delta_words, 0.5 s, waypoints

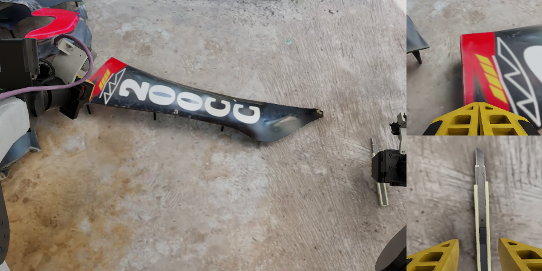R 440 804 311, -2 94 34, 100 3 -3, 33. L -177 774 462, 44 68 59, 83 -6 -55, 0. Camera 856, 7 91 42, 100 -8 0

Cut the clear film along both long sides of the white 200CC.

R right 6 down 41 away 5 tipnear 2 ccw 1 tipright 1 open 1 L left 4 down 24 near 14 tipnear 5 ccw 1 tipleft 1
